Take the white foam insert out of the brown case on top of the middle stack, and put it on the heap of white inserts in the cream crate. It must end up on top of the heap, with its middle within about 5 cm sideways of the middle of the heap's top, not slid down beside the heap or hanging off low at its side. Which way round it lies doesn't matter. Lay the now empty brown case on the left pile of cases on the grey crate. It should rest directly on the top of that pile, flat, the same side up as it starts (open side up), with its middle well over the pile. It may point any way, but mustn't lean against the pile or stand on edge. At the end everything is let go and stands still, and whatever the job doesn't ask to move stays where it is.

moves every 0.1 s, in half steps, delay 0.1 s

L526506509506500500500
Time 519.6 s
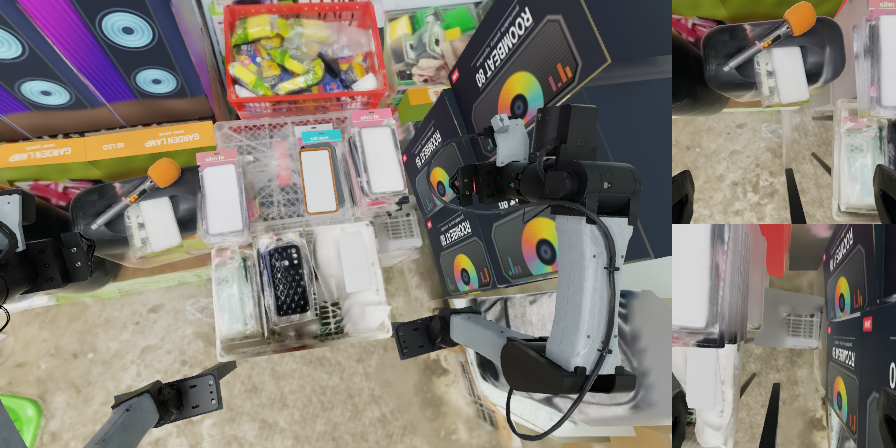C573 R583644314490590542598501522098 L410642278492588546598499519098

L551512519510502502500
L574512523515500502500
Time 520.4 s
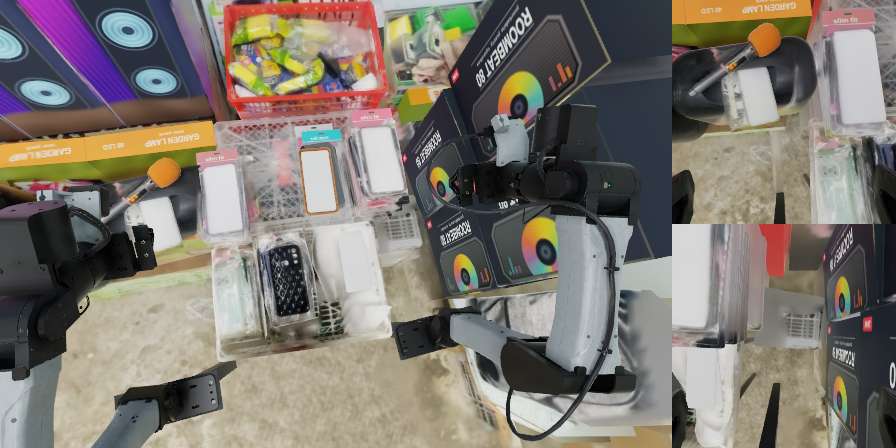C573 R583644314490590542598501522098 L430649286493582556599500513098

L545502511517490501500
L543502513517490501500
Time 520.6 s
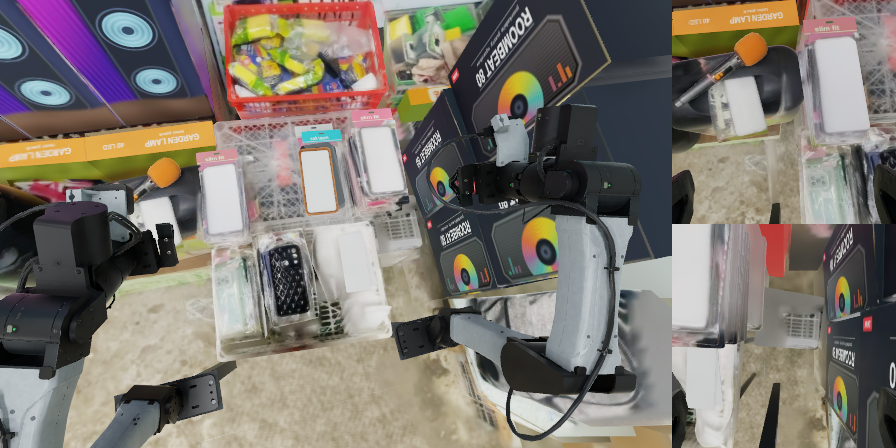C573 R583644314490590542598501522098 L437651288493580559599500511098

L551500516520490501500
L568502520521492503500
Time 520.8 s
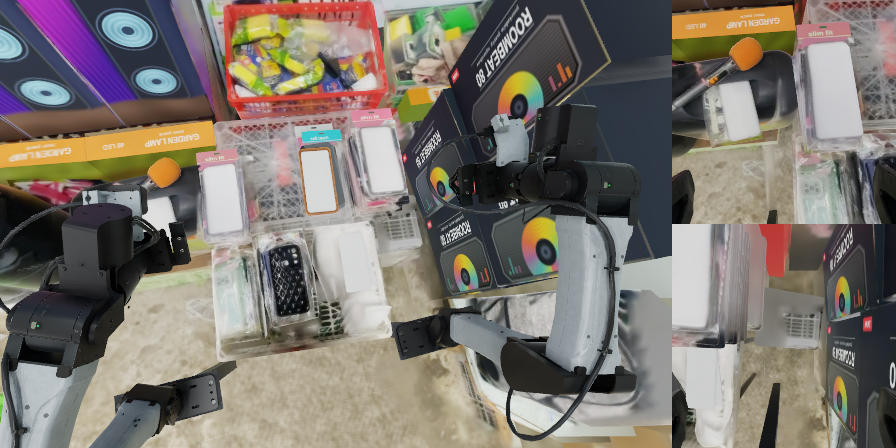C573 R583644314490590542598501522098 L441652289492578562599500512098

L543500513515490502500
L541504517515490502500
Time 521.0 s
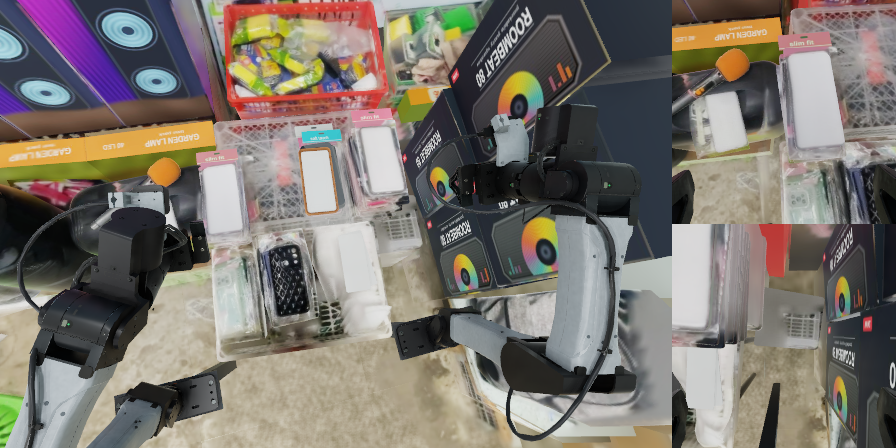C573 R583644314490590542598501522098 L448653291493575566599500511098

L551510525517490501500
L568518529518494503500
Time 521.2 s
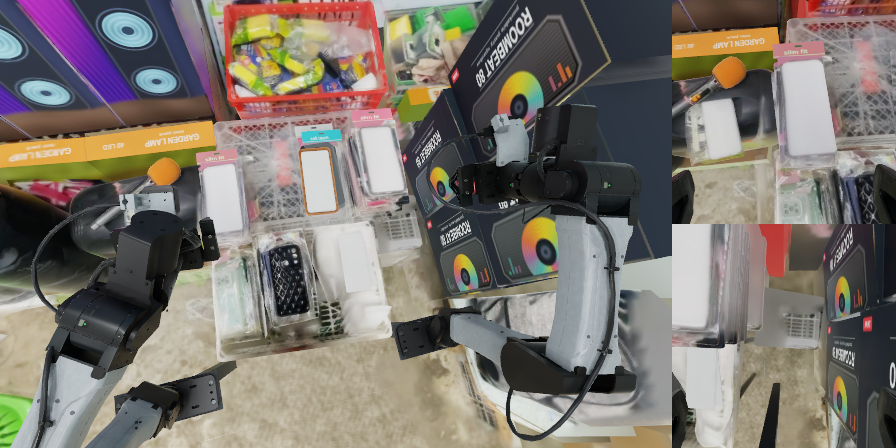C573 R583644314490590542598501522098 L450652292492573568599500512098

L544514520511492504500
L543512518511492504500
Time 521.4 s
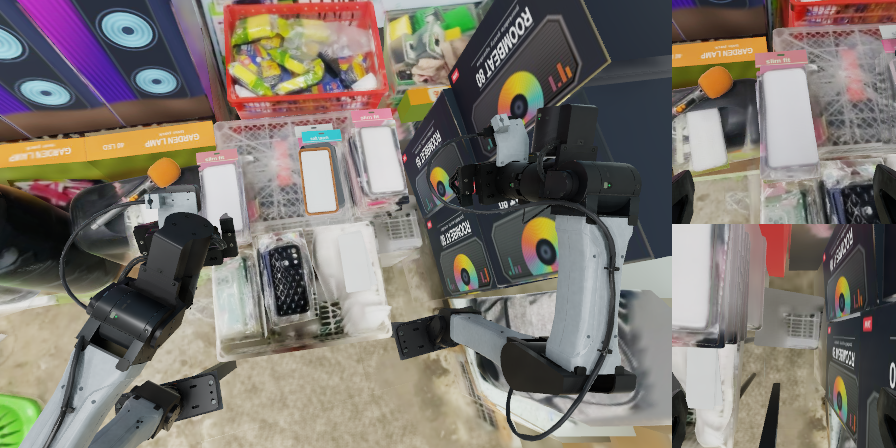C573 R583644314490590542598501522098 L458655295492569572599500511098

L554508525518492503500
L572514527518494503500
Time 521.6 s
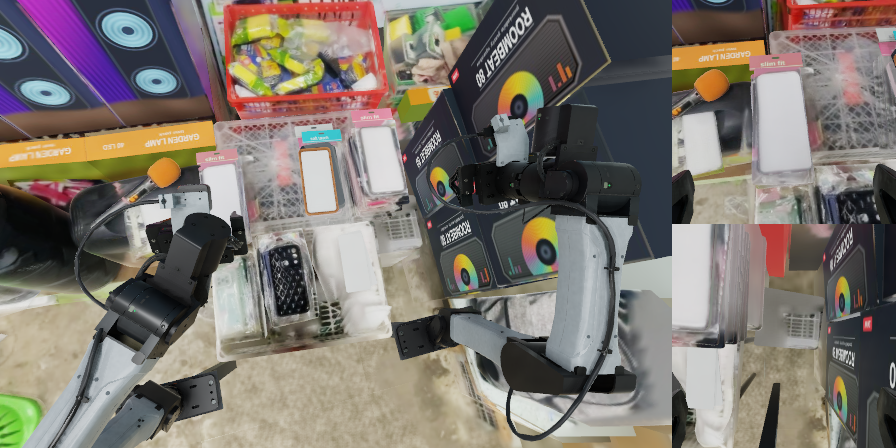C573 R583644314490590542598501522098 L462656296492567574599500511098

L544514517511492504500
L543514518514492504500
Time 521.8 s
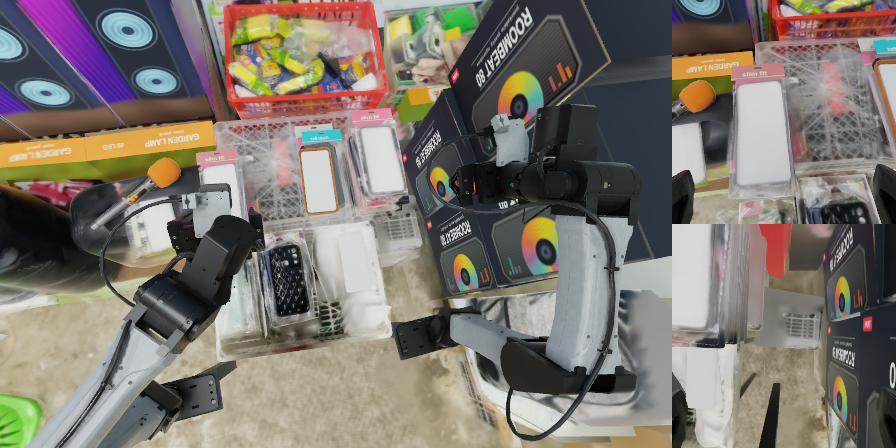C573 R583644314490590542598501522098 L469658298492564576599500510098

L552508523518494503500
L571518526517496504500
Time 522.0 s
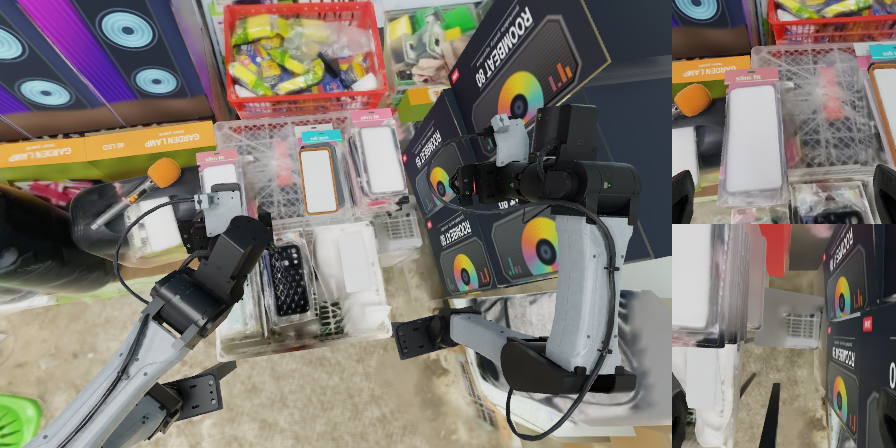C573 R583644314490590542598501522098 L472658300491561579599500511098

L547520517510494505500
L546518519510494502500
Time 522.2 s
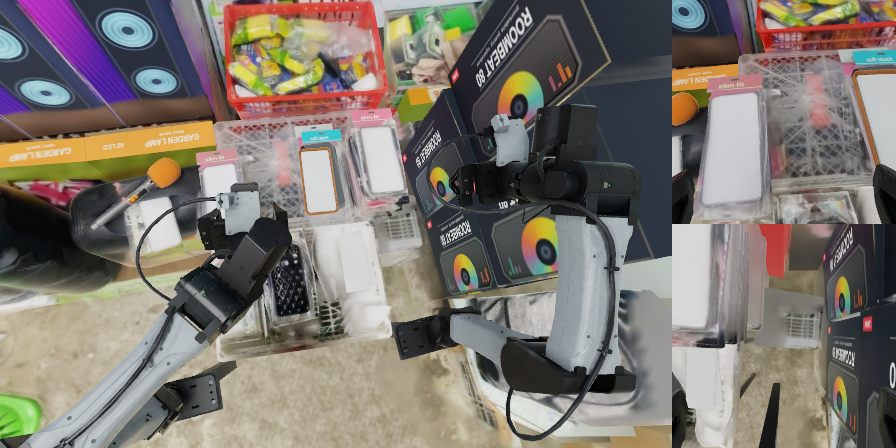C573 R583644314490590542598501522098 L478661302491559580599501510098

L554512525513494499500
L570520529514496501500
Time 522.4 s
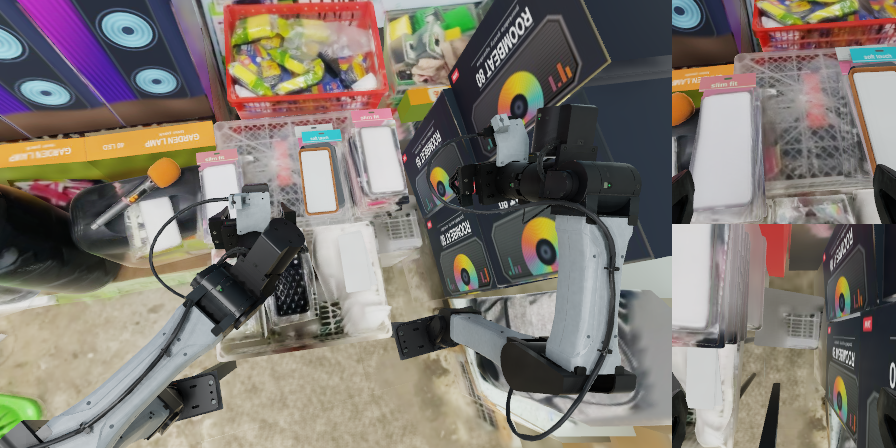C573 R583644314490590542598501522098 L482664304490557581599502511098

L551508522511496501500
L551500525513496497500
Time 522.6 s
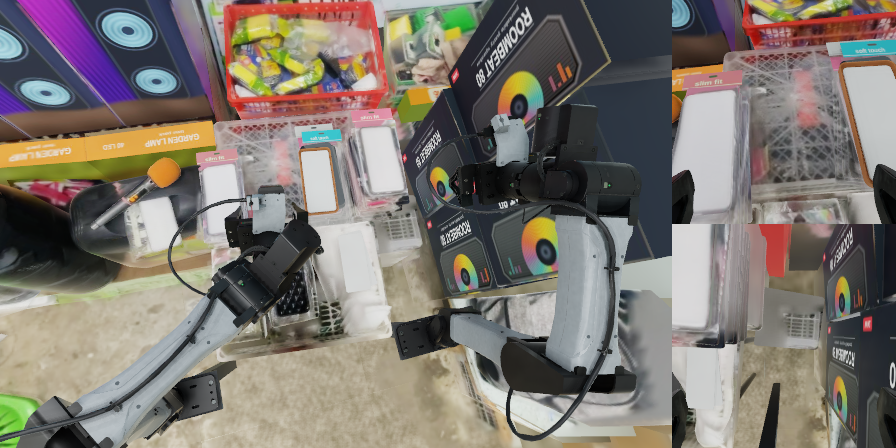C573 R583644314490590542598501522098 L487669305489557581599505511098

L557494532515494492500
L573510535512496492500
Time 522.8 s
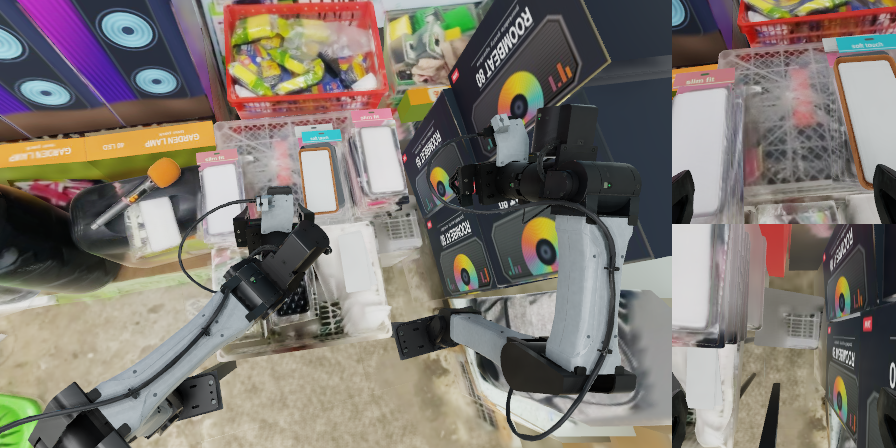C573 R583644314490590542598501522098 L490671307488556582599505511098

L555506526509496495500
L552508526509496495500
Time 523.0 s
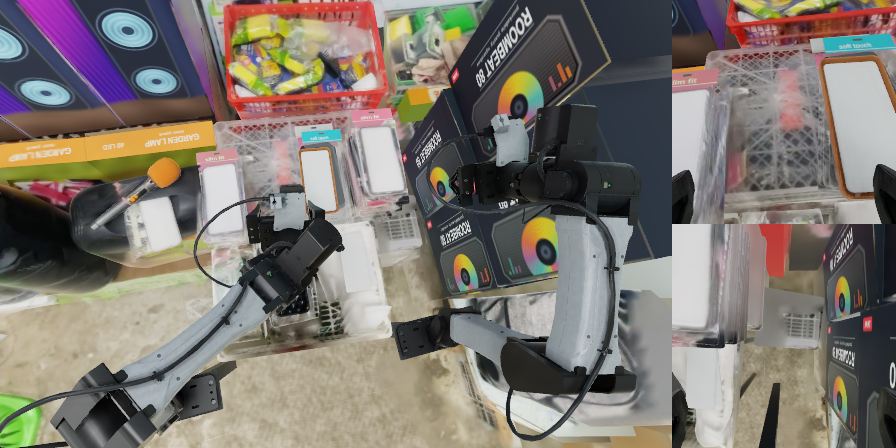C573 R583644314490590542598501522098 L495675309488556582599505511098

L555502529512496492500
L559508531511498491500
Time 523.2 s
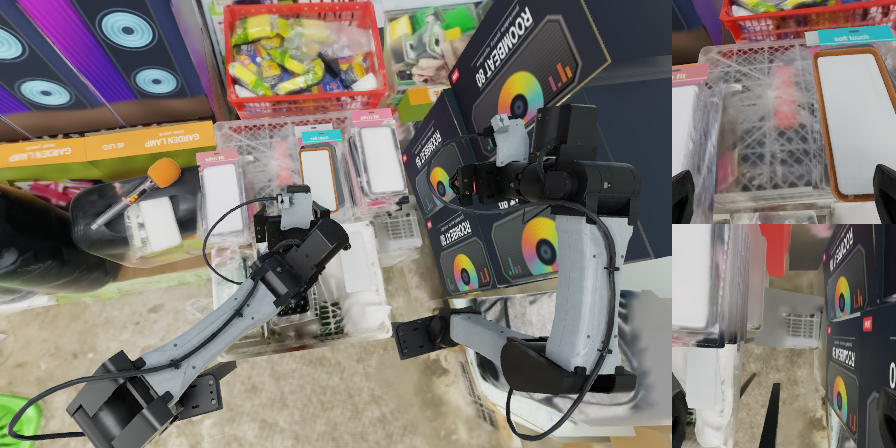C573 R583644314490590542598501522098 L498678310487555582599505512098

L551512525508498493500
L540498521508498493500
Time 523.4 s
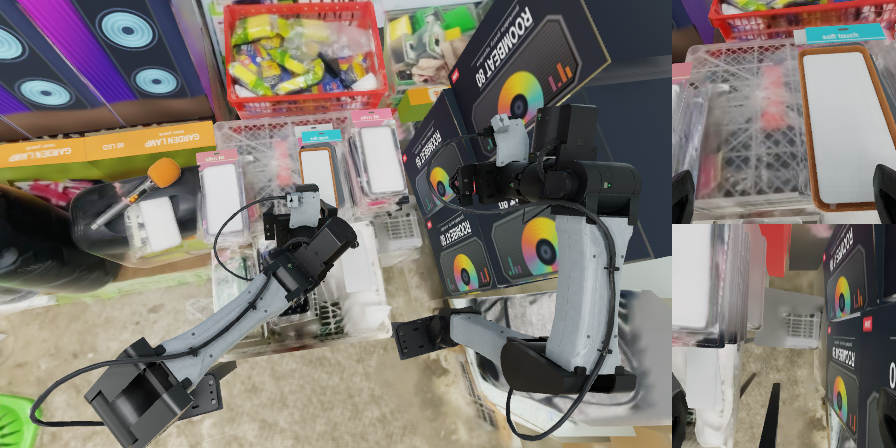C573 R583644314490590542598501522098 L501682312488555582599505511098

L537490518509498492500
L536486517510498494500
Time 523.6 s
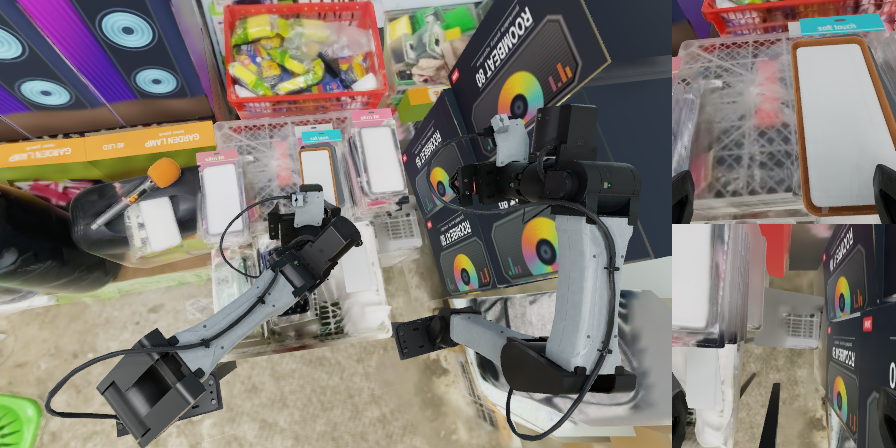C573 R583644314490590542598501522098 L503684313488556582599505512098

L536490517510498494500
L532492515509498495500
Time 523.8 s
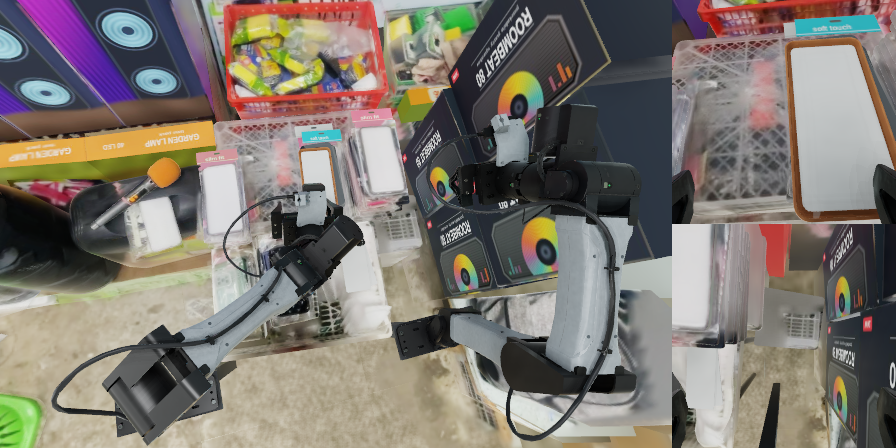C573 R583644314490590542598501522098 L504685314488555583599505512098

L529490515508498493500
L529486515508498493500
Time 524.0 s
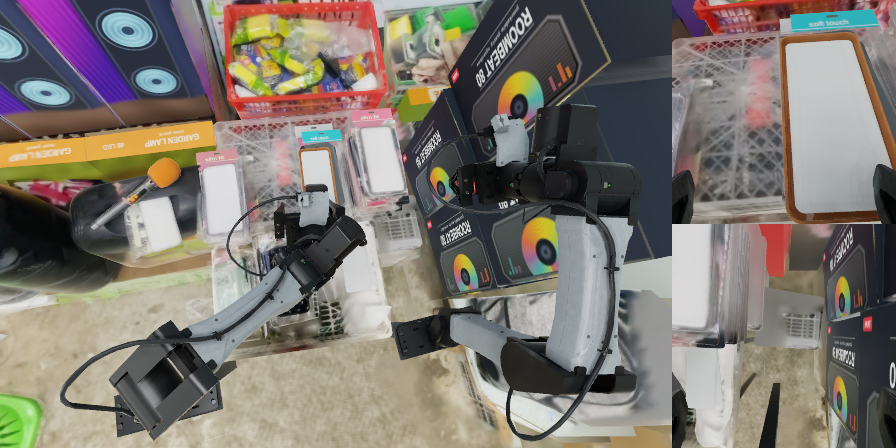C573 R583644314490590542598501522098 L505687314488555582599505511098

L530484516509498492500
L532484515509498492500
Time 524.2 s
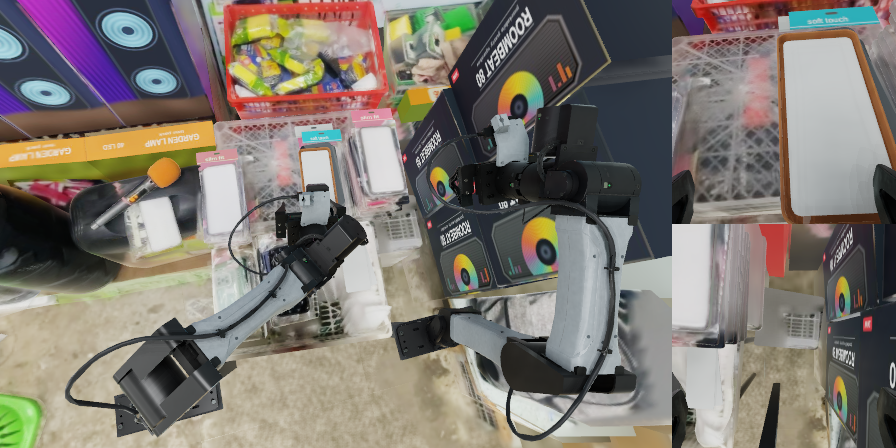C573 R583644314490590542598501522098 L506687315487555582599505512098

L526484512508498493500
L525480510509498495500
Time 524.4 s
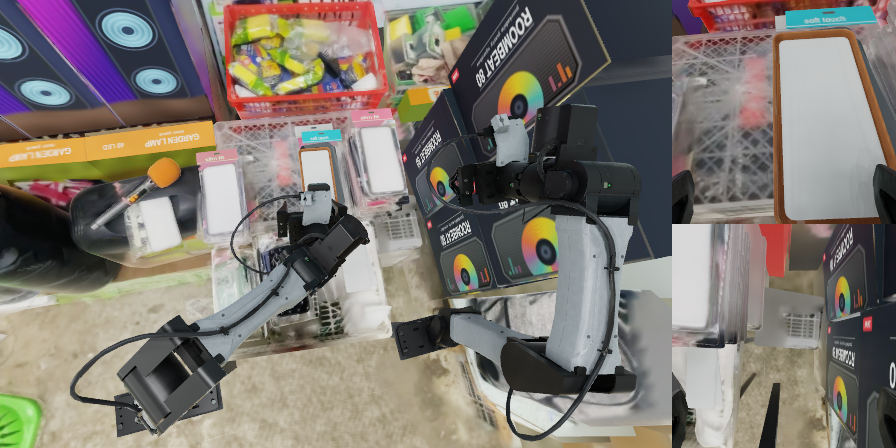C573 R583644314490590542598501522098 L507688315488555582599505512098

L521476508509498495500
L521474508509498495500
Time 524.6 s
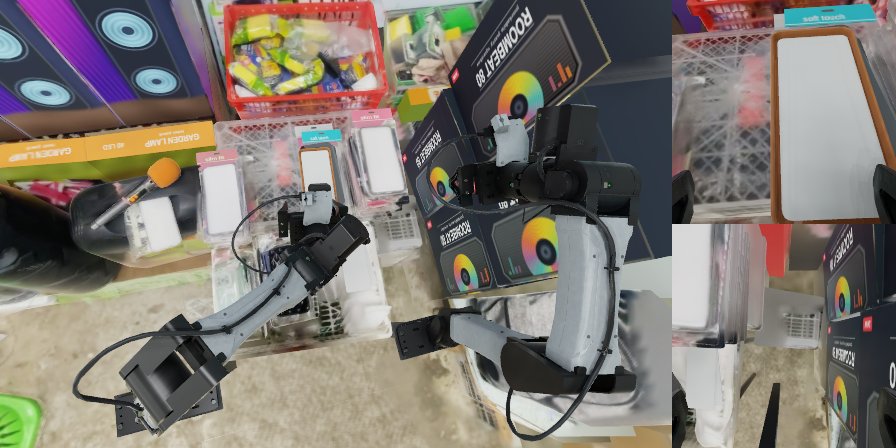C573 R583644314490590542598501522098 L507689315487555582599505512098

L519476510508498493500
L519476510508498493500
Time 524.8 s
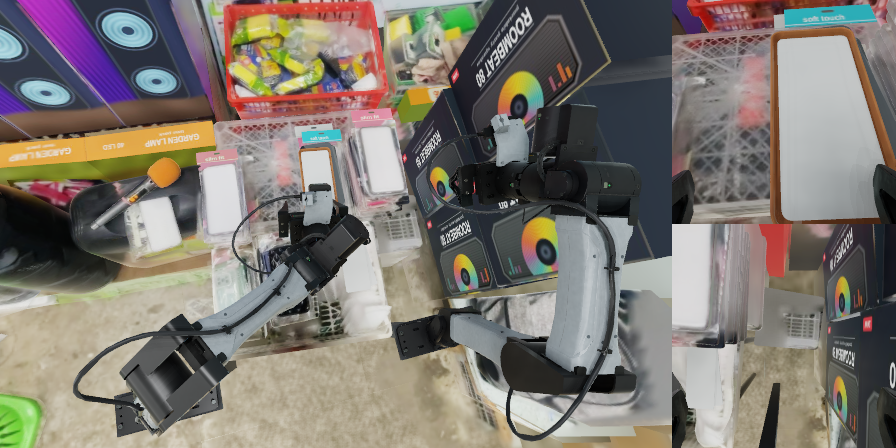C573 R583644314490590542598501522098 L507688315487555582599505512098

L521476508508498493500
L521476508508498493500
L518478508508498493500
L518480508509498495500
